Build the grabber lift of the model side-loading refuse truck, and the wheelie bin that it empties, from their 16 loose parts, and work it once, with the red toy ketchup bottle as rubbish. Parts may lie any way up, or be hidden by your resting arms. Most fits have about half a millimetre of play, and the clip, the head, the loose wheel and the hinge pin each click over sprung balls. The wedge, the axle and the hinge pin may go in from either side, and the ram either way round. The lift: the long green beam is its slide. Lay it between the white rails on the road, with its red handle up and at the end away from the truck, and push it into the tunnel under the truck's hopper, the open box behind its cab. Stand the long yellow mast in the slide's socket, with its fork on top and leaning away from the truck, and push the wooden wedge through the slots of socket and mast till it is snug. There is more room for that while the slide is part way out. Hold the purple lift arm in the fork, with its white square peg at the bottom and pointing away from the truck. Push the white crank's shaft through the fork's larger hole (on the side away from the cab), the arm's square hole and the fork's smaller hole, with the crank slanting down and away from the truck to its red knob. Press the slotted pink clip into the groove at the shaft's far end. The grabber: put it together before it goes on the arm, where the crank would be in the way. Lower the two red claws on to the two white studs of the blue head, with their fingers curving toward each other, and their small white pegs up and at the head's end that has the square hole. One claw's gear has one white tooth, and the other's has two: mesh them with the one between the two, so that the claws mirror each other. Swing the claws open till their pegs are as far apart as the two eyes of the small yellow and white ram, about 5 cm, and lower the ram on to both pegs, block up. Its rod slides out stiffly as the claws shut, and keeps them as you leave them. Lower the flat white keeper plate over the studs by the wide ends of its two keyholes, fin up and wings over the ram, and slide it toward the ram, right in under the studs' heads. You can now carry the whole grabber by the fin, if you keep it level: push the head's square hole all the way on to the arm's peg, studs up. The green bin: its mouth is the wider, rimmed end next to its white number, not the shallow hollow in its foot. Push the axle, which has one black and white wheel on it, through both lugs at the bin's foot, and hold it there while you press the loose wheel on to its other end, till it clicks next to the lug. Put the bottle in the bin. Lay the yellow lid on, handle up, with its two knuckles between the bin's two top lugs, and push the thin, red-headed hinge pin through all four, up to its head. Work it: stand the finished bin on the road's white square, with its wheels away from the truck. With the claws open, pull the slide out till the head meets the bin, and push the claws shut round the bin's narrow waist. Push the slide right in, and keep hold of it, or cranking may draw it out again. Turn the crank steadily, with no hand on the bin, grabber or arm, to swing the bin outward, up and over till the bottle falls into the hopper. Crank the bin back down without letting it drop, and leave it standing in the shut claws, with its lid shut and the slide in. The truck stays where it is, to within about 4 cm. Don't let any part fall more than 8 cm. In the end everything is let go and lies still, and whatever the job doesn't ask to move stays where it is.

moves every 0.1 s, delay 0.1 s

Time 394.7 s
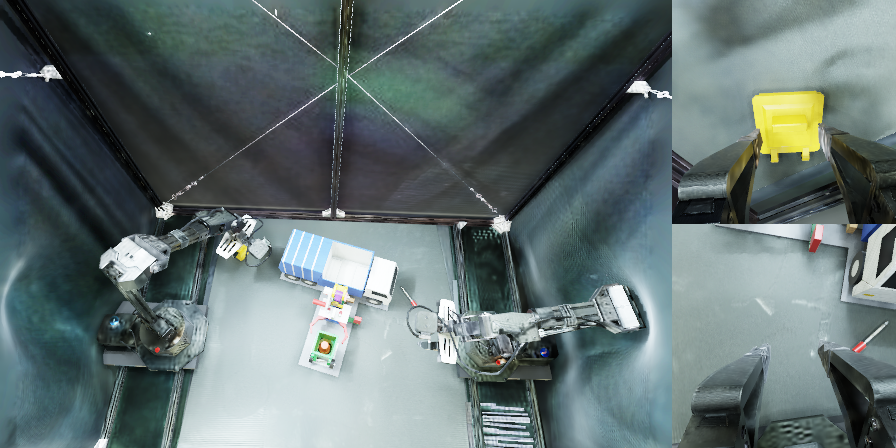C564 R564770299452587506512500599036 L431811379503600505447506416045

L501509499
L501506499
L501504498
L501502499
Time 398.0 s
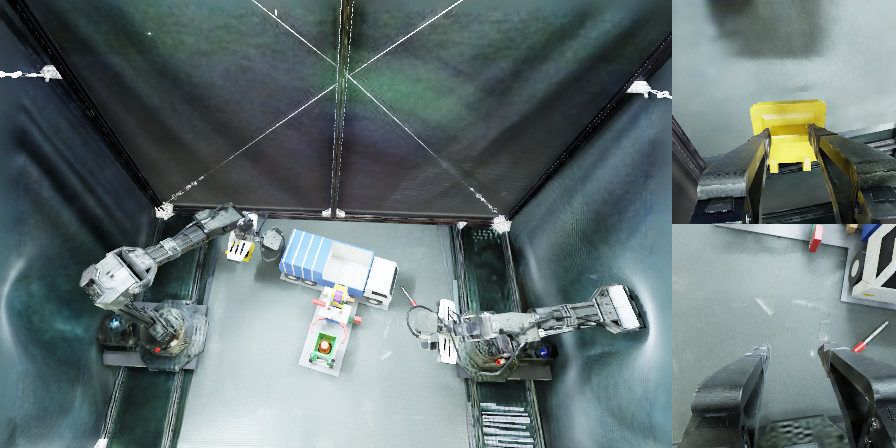C564 R564770299452587506512500599036 L441786365499600503485503401030

L532466473503481497490
L530469475502482497490
L524474482502487497490
L524475481502487498490
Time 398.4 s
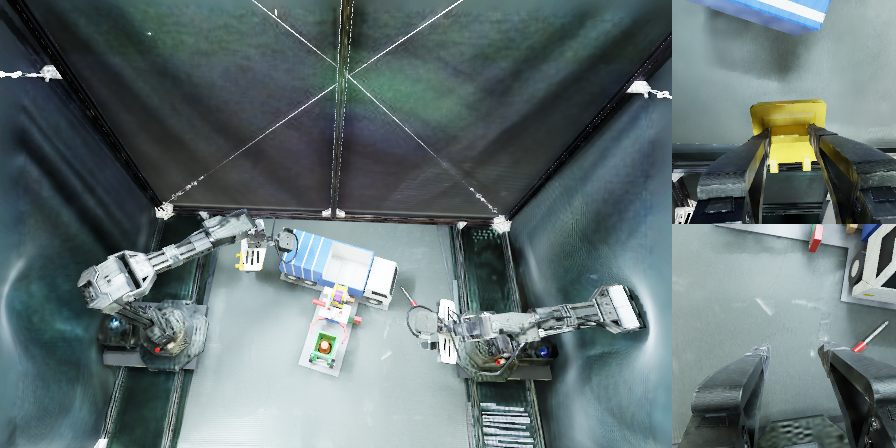C564 R564770299452587506512500599036 L451778354497600504510504401030

L526476479502485498490
L524478481502487497490
L525481480501487498490
L527481478501485498490
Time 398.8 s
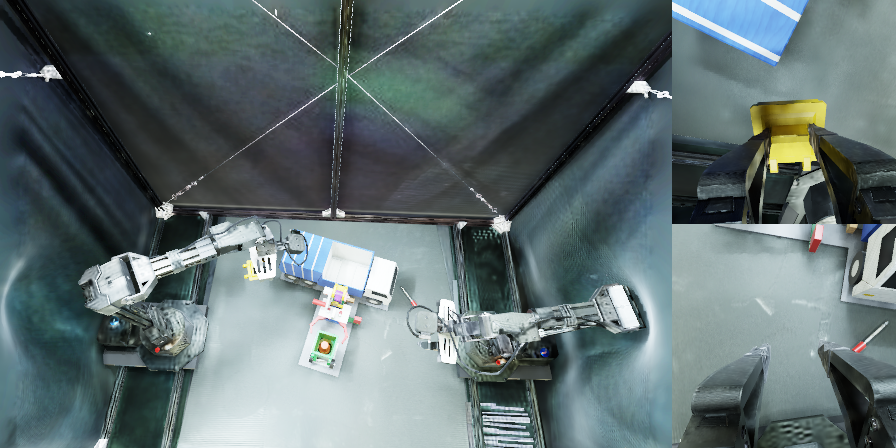C564 R564770299452587506512500599036 L457774347497600505527505404030

L524483481501487498490
L526483478501488498490
L527483477501485498490
L524484480501487498490
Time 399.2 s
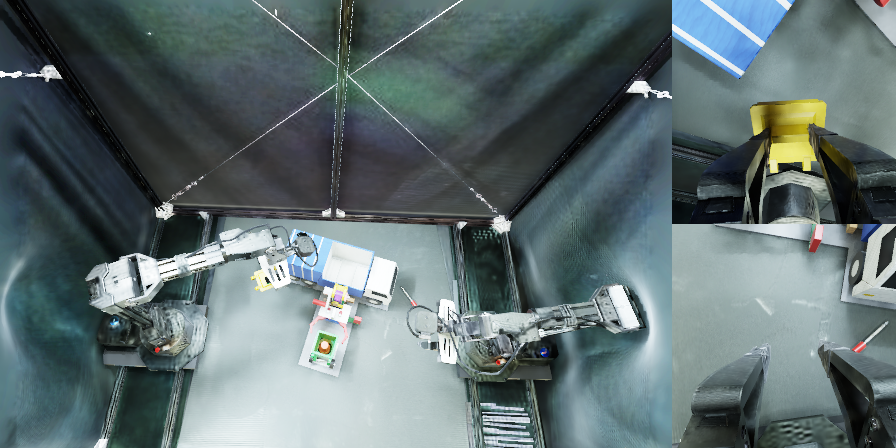C564 R564770299452587506512500599036 L465770338496600505545506411030

L526486478501487498490
L527485477501485498490
L524487480501487498490
L525487477501487498490
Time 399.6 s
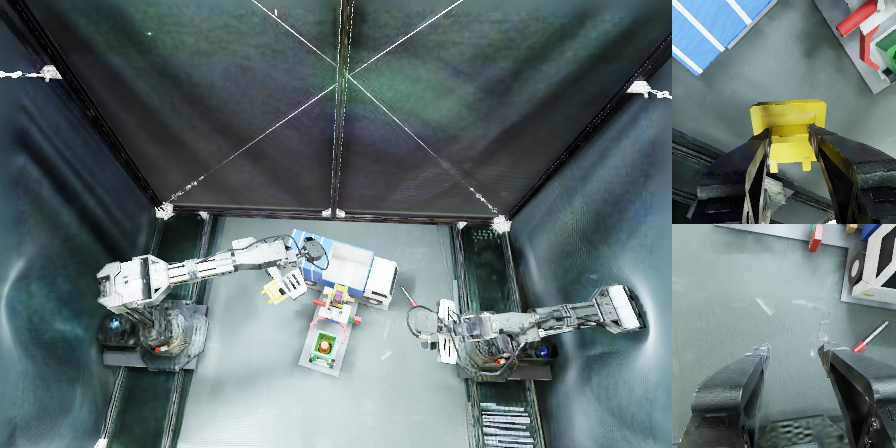C564 R564770299452587506512500599036 L473768329495600504560506420030

L528487476501485498490
L525488479501487498490
L525489477501488498490
L527490476501485498490
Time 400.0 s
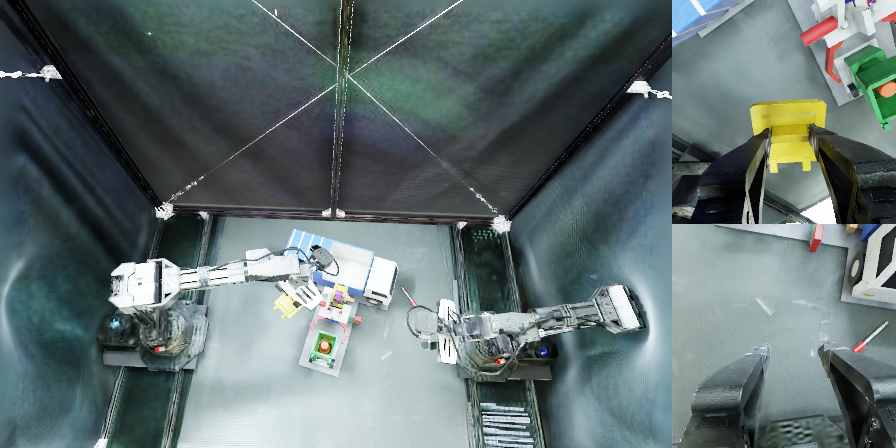C564 R564770299452587506512500599036 L481767320494600504574507433030

L524491479501487498490
L525493477501487497490
L528495475501485497490
L524494479500487497490
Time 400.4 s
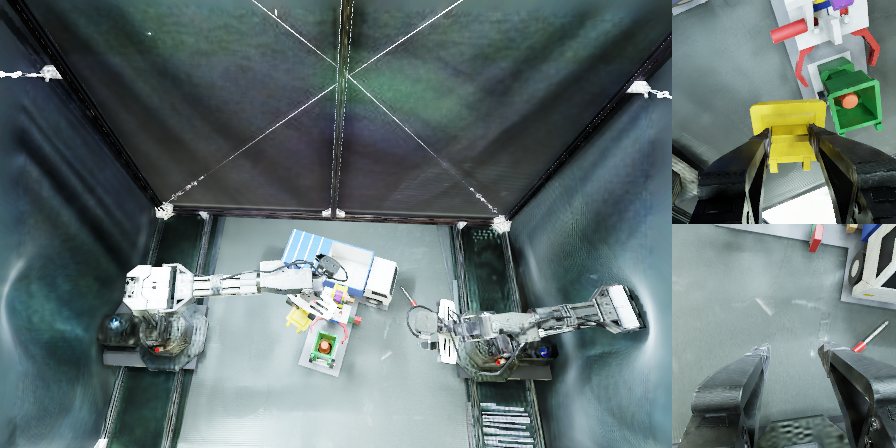C564 R564770299452587506512500599036 L490768311493600503586507449030

L524498478500487498490
L524502479501485498490
L522503481501487498490
L516504485501492497490
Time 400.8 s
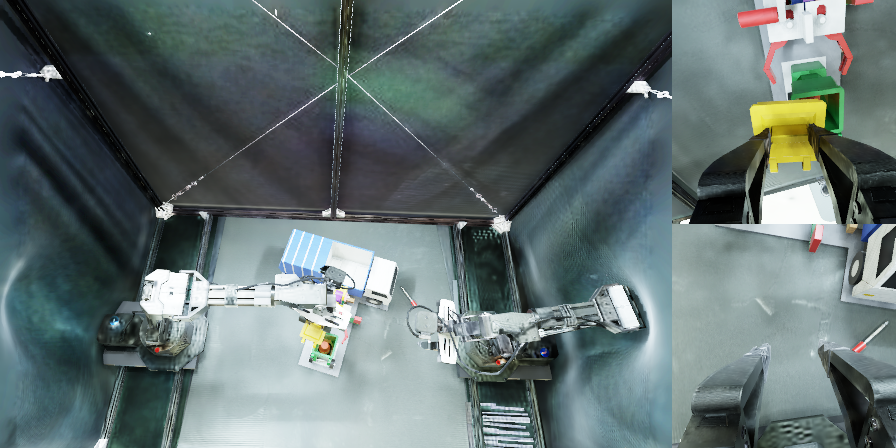C564 R564770299452587506512500599036 L498772302492600502594508466030

L513505492501495497490
L510505496501496497490
L507504498501497498490
L505502498501498498490
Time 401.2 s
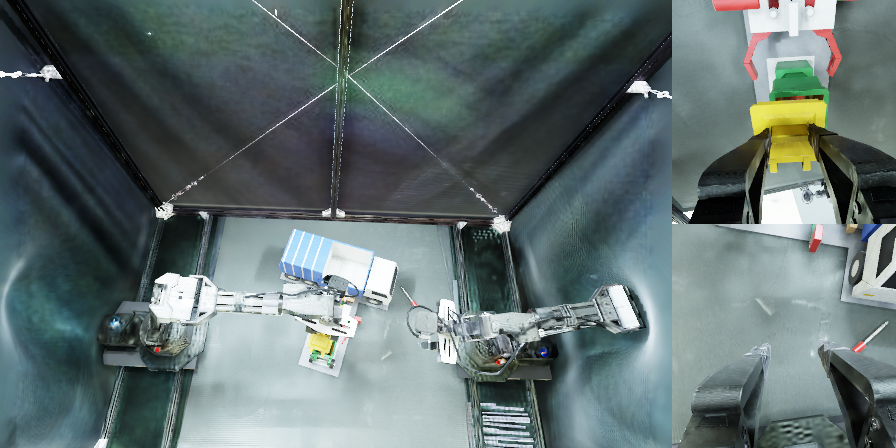C564 R564770299452587506512500599036 L501776299493600502595507470030

L504502498
L504501498500499498490
L503501499
L503501499501498499490
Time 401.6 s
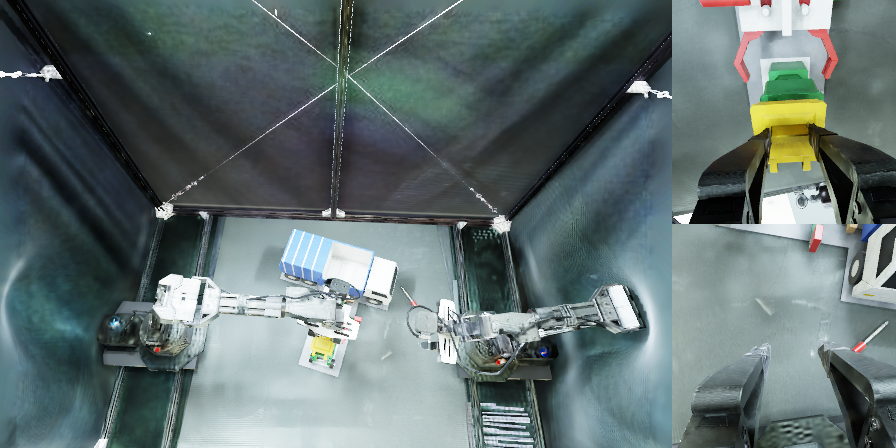C564 R564770299452587506512500599036 L502778298494600502596506472030

L502500499
L501496499
L501494501
L501493502
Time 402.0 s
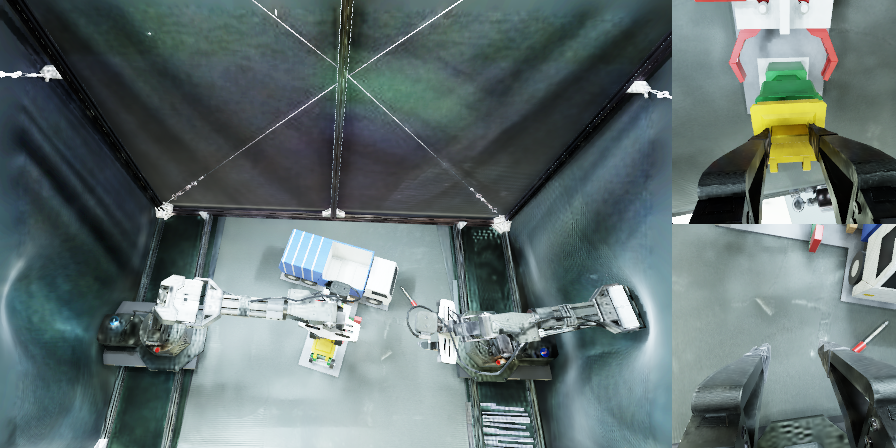C564 R564770299452587506512500599036 L502780297493600502596507473030

L501493502
L500493502
L501493502
L500493501
L501493500
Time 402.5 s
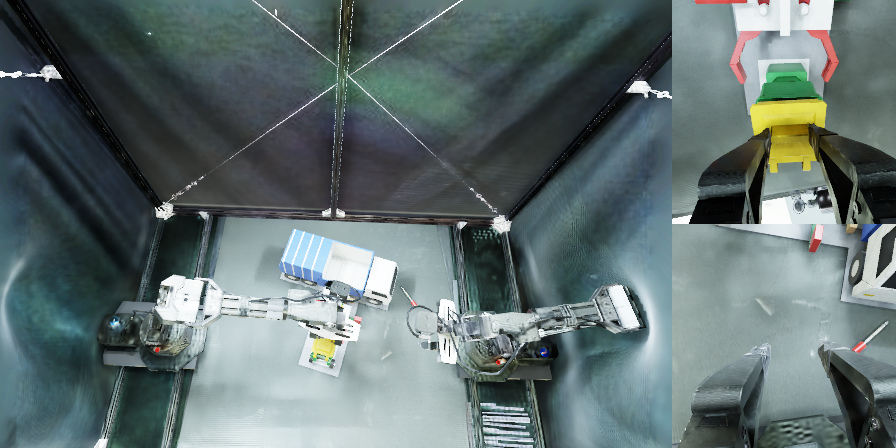C564 R564770299452587506512500599036 L502780298493600503596507473030

L501493500
L502493500
L501495500
L501497500
hold
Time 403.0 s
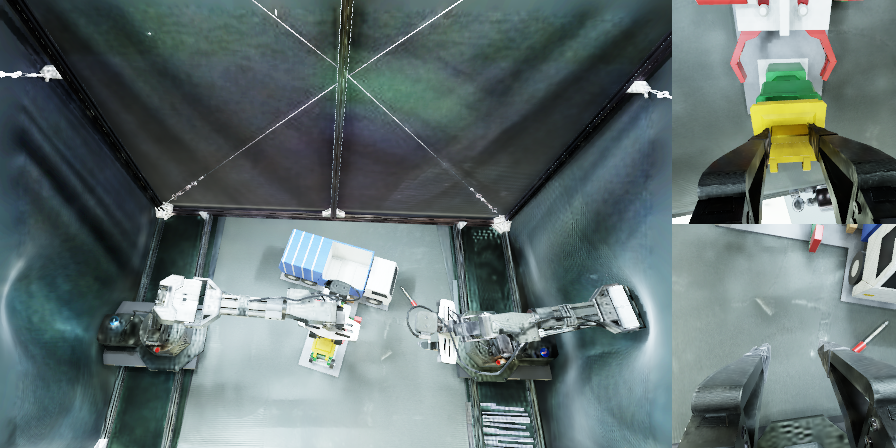C564 R564770299452587506512500599036 L502779298494600503596506473030

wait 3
L500501500500501500490
L500502500500502501490
L500504500
L500508500
L500508500
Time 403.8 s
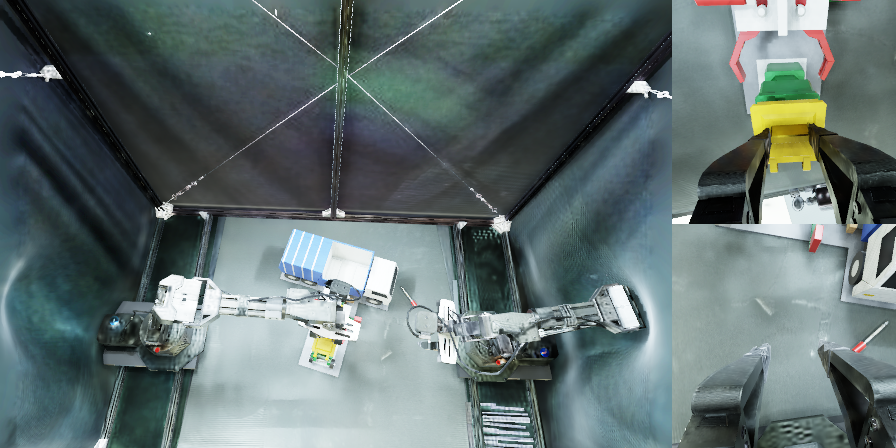C564 R564770299452587506512500599036 L503778298495600503596506473030

L499508500
L498507500
L498508500
L498507500
L498507500
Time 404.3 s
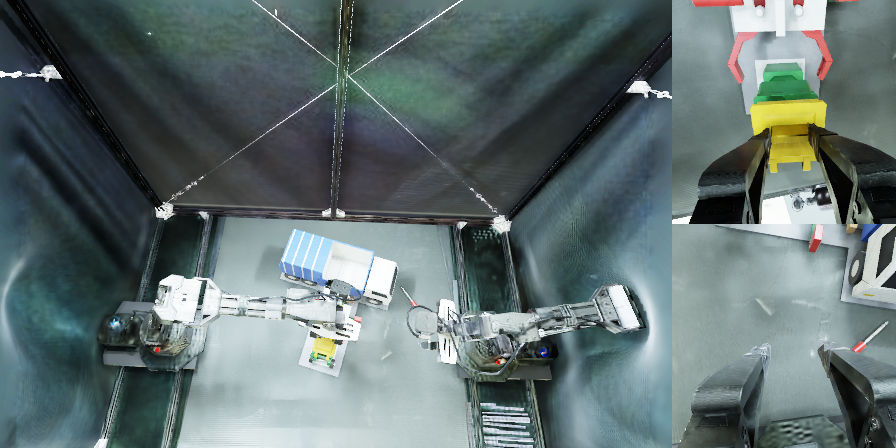C564 R564770299452587506512500599036 L503778298495600503596505472030

L498507500
L499506500
L499505500
L500502500
